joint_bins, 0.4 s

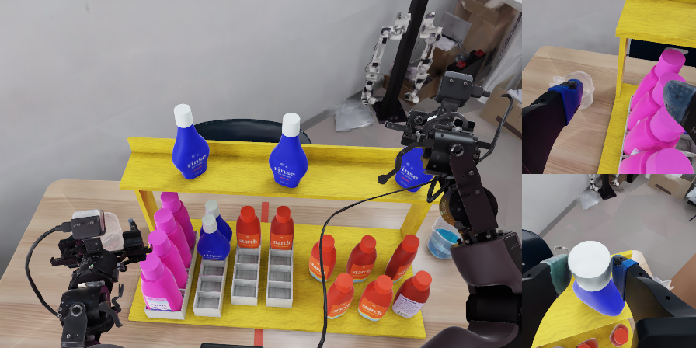R joints 81 52 -50 82 55 -32 -58, 474 -306 451, 84 -23 -49, -27 -96 0, 31. L joints 9 -25 -21 128 -26 10 45, 322 280 312, 93 19 -31, 20 -98 0, 66. Camera -79 -25 940, 65 4 -76, 5 -100 0

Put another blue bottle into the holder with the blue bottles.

135 135 130 145 130 126 113 0 128 128 128 128 128 128 128 190
